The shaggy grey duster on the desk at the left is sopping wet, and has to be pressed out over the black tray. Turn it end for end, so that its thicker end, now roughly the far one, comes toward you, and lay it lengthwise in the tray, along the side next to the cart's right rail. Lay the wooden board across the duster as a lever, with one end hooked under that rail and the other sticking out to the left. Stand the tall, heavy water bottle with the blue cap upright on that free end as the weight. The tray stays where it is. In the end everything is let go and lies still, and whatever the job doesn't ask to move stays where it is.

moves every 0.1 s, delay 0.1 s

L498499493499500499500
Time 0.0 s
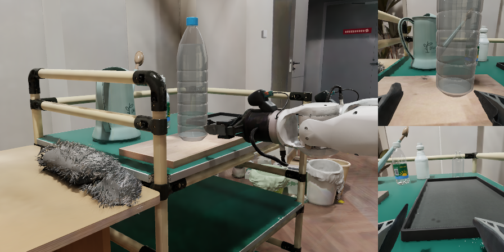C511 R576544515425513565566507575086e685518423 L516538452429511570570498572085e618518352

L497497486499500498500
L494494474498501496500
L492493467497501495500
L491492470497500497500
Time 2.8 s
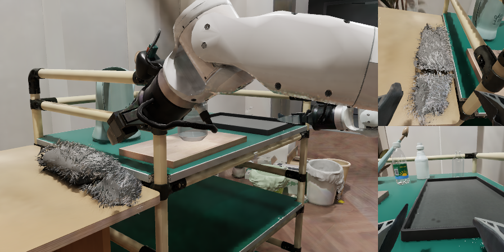C511 R576544515425513565566507575086e685518423 L473531394451557566571482568085e579502325

L470508518498501497500
L470509520498501496500
L472507520498501497500
L481503513
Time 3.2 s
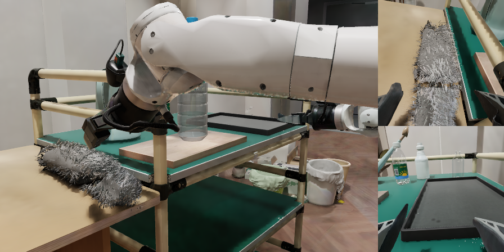C511 R576544515425513565566507575086e685518423 L462535402455561565571481568085e565498331

L484503510499500499500
L484504510499500498500
L485503510
L487502508499500499500
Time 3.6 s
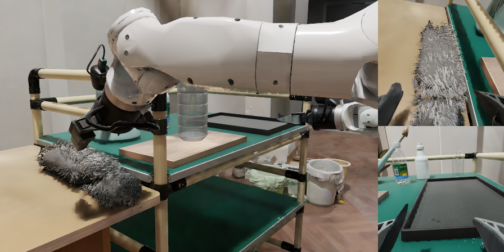C511 R576544515425513565566507575086e685518423 L455537406457563564571480568085e558496338

L491502507e488491508
L493501506
L493502503499500499500
L493502503
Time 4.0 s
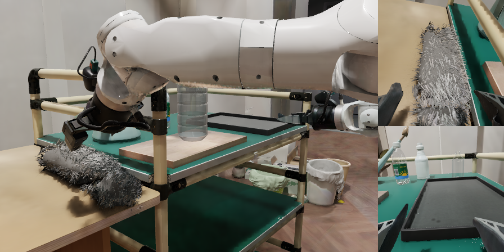C511 R576544515425513565566507575086e685518423 L452538409458564564571479568085e554493341

L493501504
L494502505499500499500
L497501504
L499500502
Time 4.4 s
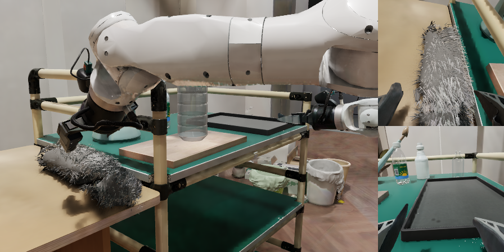C511 R576544515425513565566507575086e685518423 L449538410458565563570479568085e551491344

hold
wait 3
L501505501
L501509502501500500500
L503519503502500499500
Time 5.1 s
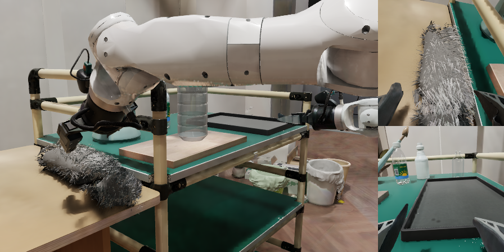C511 R576544515425513565566507575086e685518423 L449539411458565563570479568085e551492345

L505527504502500498500
L506529504
L504524504
L503519504500500499500
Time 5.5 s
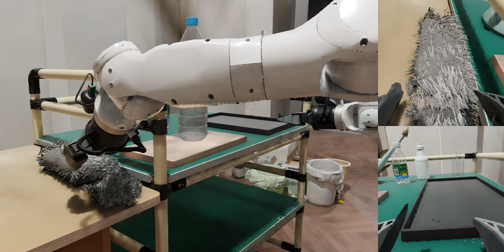C511 R576544515425513565566507575086e685518423 L451549412459565565570476568085e552493348

L502510502
L502508502
L501509502
L502510502
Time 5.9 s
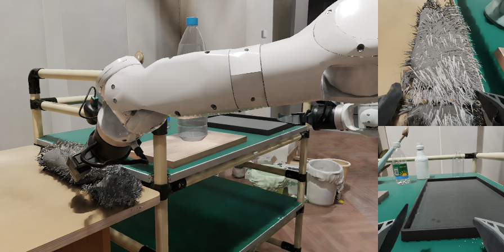C511 R576544515425513565566507575086e685518423 L452554413460565565570476567085e552494350

L501508501
L501507501
L501505501
L501504501
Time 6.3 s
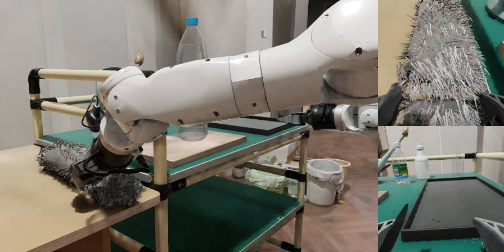C511 R576544515425513565566507575086e685518423 L452557414460565565570476568085e552495351

L501506501
L501506501
L501504500
L501503500
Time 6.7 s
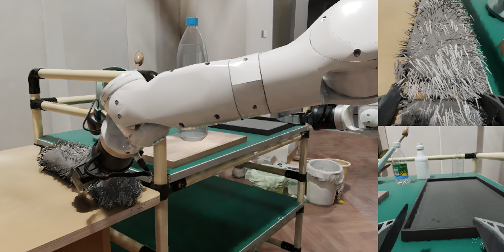C511 R576544515425513565566507575086e685518423 L452559414460565565570476567085e552495352

L501502500
L501502500
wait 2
L501501499500499500460
L500501499500499500460
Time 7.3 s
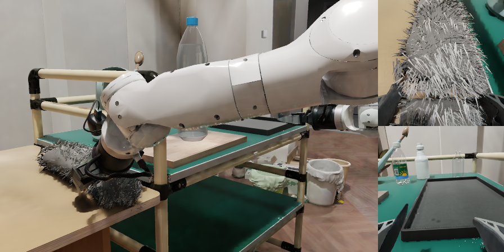C511 R576544515425513565566507575086e685518423 L453559414460565565570476567082e552495352

L500501499500500499460
L500500499500500499460
L500500499500500500460
hold
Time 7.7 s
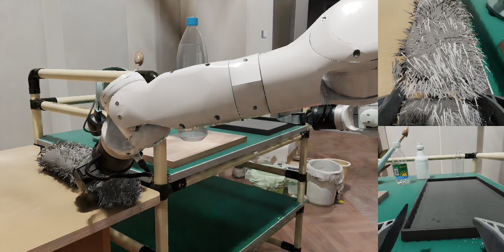C511 R576544515425513565566507575086e685518423 L453559414460565565570475568079e552495352

hold
L500496498
L500491496
L499480493
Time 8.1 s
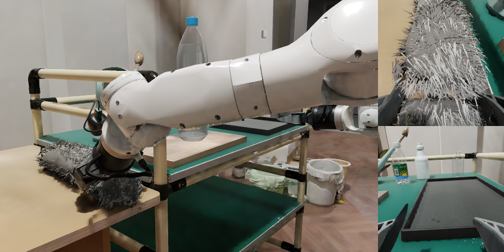C511 R576544515425513565566507575086e685518423 L453559413460565565569475568079e552495351

L497469492
L496463492
L496464492
L497473494
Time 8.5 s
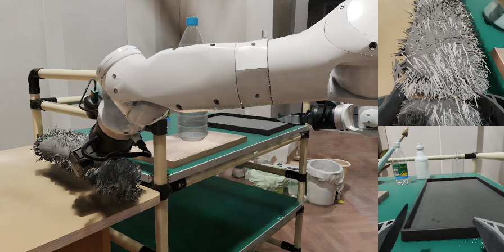C511 R576544515425513565566507575086e685518423 L453549410461566564569475568079e553494345

L497480497
L498489500
L498493501
L498495502
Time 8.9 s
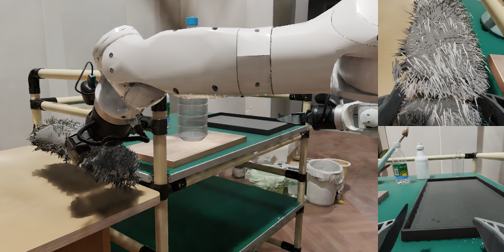C511 R576544515425513565566507575086e685518423 L453544408460566564569476568079e554493343

L498495502
L498495502
L498495502
L498495502
L499496501
L500497501
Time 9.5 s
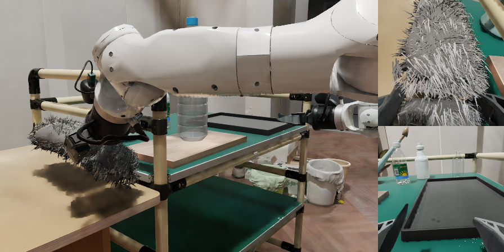C511 R576544515425513565566507575086e685518423 L452543408460565565569475568079e553493343

L500499500
hold
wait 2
L502494498
L503487496
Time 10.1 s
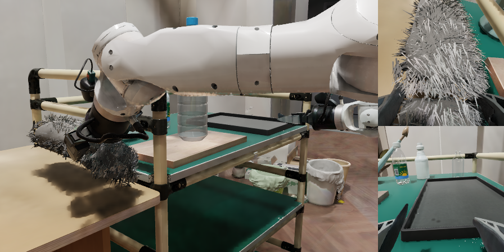C511 R576544515425513565566507575086e685518423 L452542408460565565569475568079e554493342

L503474494
L505467493
L504469494
L505470494500501501490
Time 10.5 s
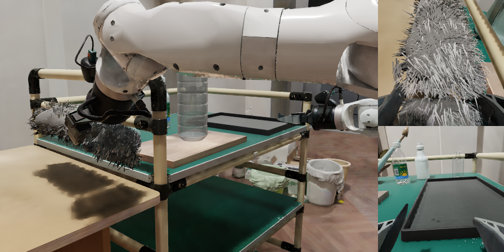C511 R576544515425513565566507575086e685518423 L454532406460565565569475568079e555492337

L506468492
L506463492e500485481
L504475495e499486485
L504478493498501501490
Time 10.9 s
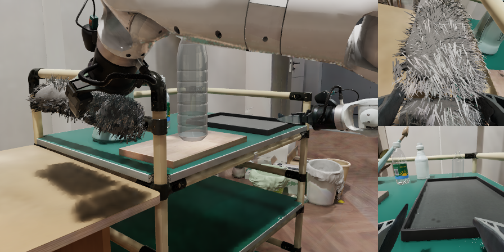C511 R576544515425513565566507575086e685518423 L456519403460564566570475567079e555488332

L507473493
L506462492
L503475495
L504477495500501501490e499481485
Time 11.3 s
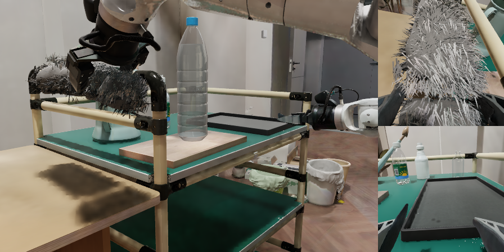C511 R576544515425513565566507575086e685518423 L459508400461565565570476567079e555483327

L507471494500502501490e499473479
L506466490498502502490
R501497498502499499500 L512471492499505502490
R502495496504498499500 L517472493500509503490
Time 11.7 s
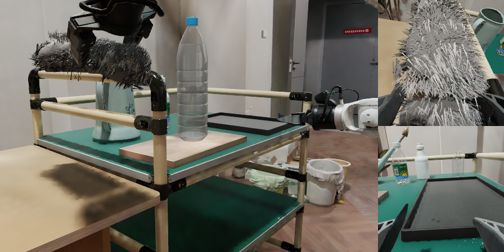C511 R576543515425513565566506575086e685518423 L462496398462564567573476564079e555474320

R503490492509496498500 L522482495500514504490e508468477
R504486488513494496500 L524491496500516505490e509472480
R505483485515493496500 L527501497498517504490
R506482484516493496500 L527501498499518504490
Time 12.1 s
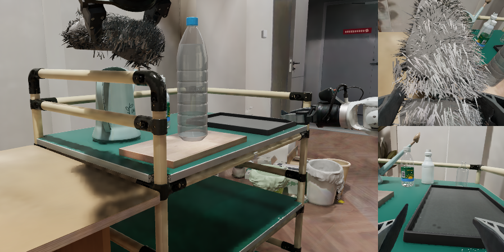C511 R578538512422506562561492579086e690517424 L471489397473561575586480547079e557465313

R506482483516493495500 L527498499500518505490
R507481484516493495500 L525498497501517505490
R507480484517492495500 L526498498501518504490
R506481484517492495500 L526498498501517504490
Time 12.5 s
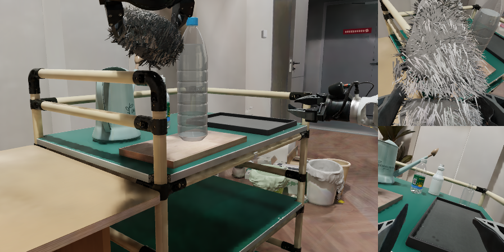C511 R580531506416498554552469580086e699515426 L483488397491559580597486521079e559463311

R506481484516493496500 L525497498500517505490
R506481484516493496500 L526497499501518505490
R507481484517493495500 L526496500501518505490
R507480485517493495500 L525497500501517505490
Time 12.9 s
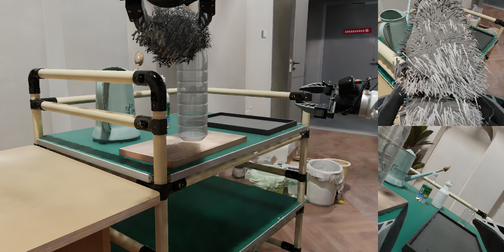C511 R582523499410492543541447574086e706512429 L494486396508557581600493495079e560462311

R507481485516493496500 L526499509500515504490
R507481485516493496500 L529501517500514504490e498489499
R505489492510496497500 L520501513500509502490e499490499
R504490494508496498500 L516503515499505501490
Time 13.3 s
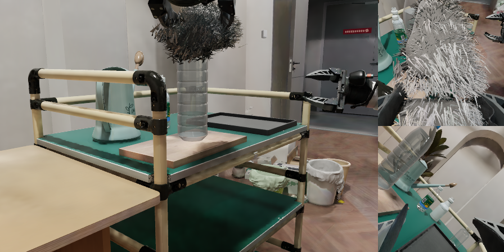C511 R585515493406489532530429564086e713508433 L505486400522557579597499474079e559460311

R504489492510495497500 L519503524500506502490
R505487491511495497500 L525504528500508502490
R505487490511496497500 L524505528500507501490
R505487490511496497500 L524504529500507501490
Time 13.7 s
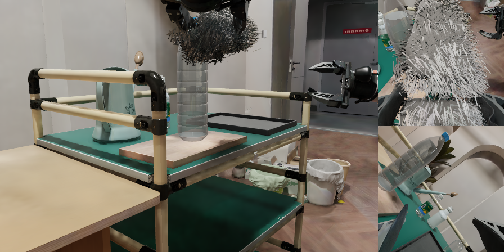C511 R586511490404489525523420555086e717505435 L512487410527558577594502466079e557456311

R505487490511495497500 L524505528500507502490
R503492494507497498500 L516504518499504501490
R503492494507497498500 L516505518499504501490
R504490492509496497500 L520504524500506501490
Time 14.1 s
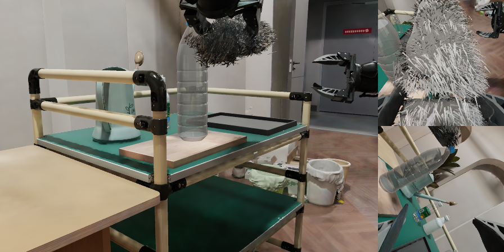C511 R588507487402489518518412545086e721503438 L520487419531558575591504459079e554450314

R505487491511495497500 L525506527500507501490
R503491493507497498500 L516506517499504501490
R503492494507497498500 L517506517499505501490
R504490492510496497500 L519504525500506501490
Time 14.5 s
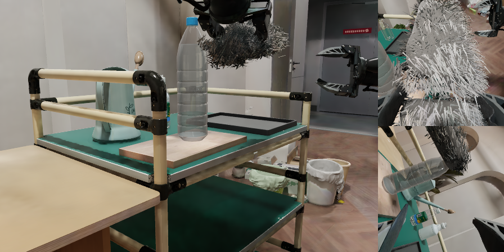C511 R589503483401491512513407535086e724500440 L528489429536558573588506452079e551442318

R505488491511495497500 L524506528499507501490
R503492493507497498500 L516505518499504501490
R503492494507497498500 L517504518499504501490
R504490491510496497500 L520503524500506502490
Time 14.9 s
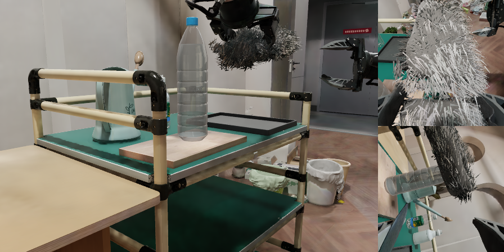C511 R591499480400493505508403524086e727497442 L535490438540559570584507446079e547434325

R504488491511496497500 L523504526500507502490
R503491493507497498500 L516504518500504501490
R503493495506497499500 L513503515500504501490
R503494495506497498500 L512502515500504501490
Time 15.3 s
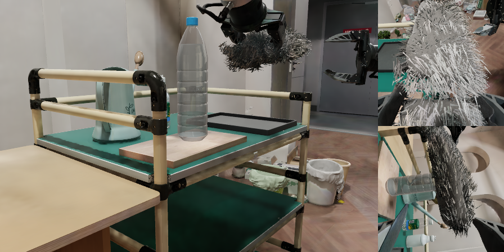C511 R592495477400496500504401512086e729494444 L542491447544560567580509440078e544428333

R502494496505498498500 L511502514500503501490
R501495496504498499500 L508502511
R501496496504498499500 L507501509500502500490
R502497497503499499500 L507501508
